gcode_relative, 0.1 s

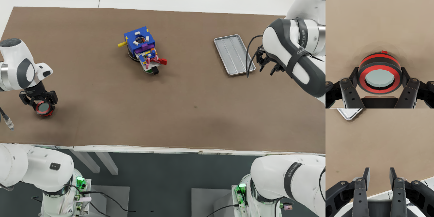R 383 -384 248, 0 0 -100, -37 -93 0, 38. L 298 524 22, -26 -1 -97, 5 -100 0, 73. Camera -181 9 1031, 44 0 -90, 3 -100 2

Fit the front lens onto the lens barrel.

T1 G91 G1 X0.0 Y0.0 Z0.0 A0.0 B0.0 C0.0 S38.4
T2 G91 G1 X6.3 Y-7.6 Z9.0 A0.0 B-0.5 C2.3 S32.4
